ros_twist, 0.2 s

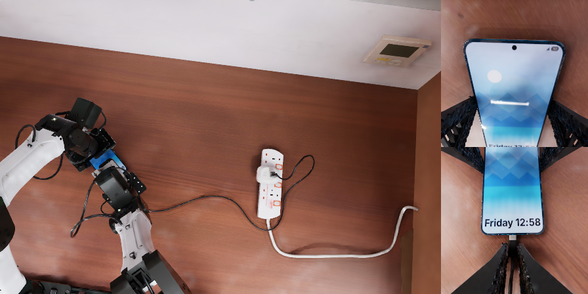R 331 80 14, 37 44 -82, 75 -66 -1, 9. L 407 167 13, 1 0 -100, 76 -66 0, 75. Camera 235 -231 963, 25 4 -97, 14 -99 0

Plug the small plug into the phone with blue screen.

right_twist: {linear: {x: 0.008, y: 0.008, z: 0.001}, angular: {x: 0.00, y: 0.00, z: 0.00}}
right_gripper: {position: 0.000}
left_twist: {linear: {x: 0.001, y: 0.002, z: 0.000}, angular: {x: -0.01, y: -0.01, z: 0.01}}
left_gripper: {position: 0.034}
